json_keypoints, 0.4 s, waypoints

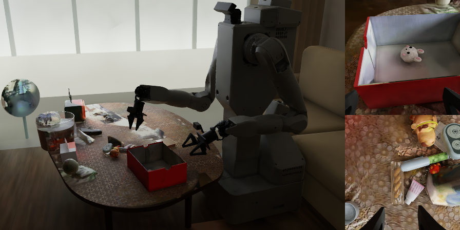R 611 -155 120, 35 37 -86, 79 -61 6, 35. L 438 248 138, 92 2 -40, 2 -100 1, 90. Camera 1034 1712 892, -31 -89 -34, -94 33 0
{"right": {"points": [569.0, -200.2, 222.8, 590.0, -138.7, 118.3, 632.9, -172.2, 121.5]}, "left": {"points": [327.5, 245.5, 185.7, 438.8, 192.8, 138.5, 436.6, 302.3, 138.0]}}

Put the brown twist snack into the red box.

{"right": {"points": [562.4, -198.6, 191.6, 586.5, -132.5, 90.7, 626.7, -168.0, 91.3]}, "left": {"points": [327.5, 245.5, 185.7, 438.8, 192.9, 138.5, 436.6, 302.2, 138.0]}}
